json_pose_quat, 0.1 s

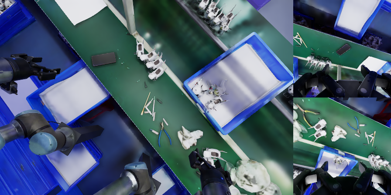R 377 -372 405, 46 1 -89, -1 100 0, 87. L 371 364 419, 49 0 -87, 2 100 2, 88. Camera 376 -88 1014, 13 6 -99, 51 -86 1
{"right": {"position": [0.377, -0.372, 0.405], "rotation": [0.237, -0.002, 0.971, 0.003], "gripper": 0.087}, "left": {"position": [0.371, 0.364, 0.419], "rotation": [0.254, 0.013, 0.967, 0.006], "gripper": 0.088}}

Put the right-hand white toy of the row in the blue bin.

{"left": {"position": [0.383, 0.355, 0.418], "rotation": [0.246, 0.017, 0.969, 0.005]}}
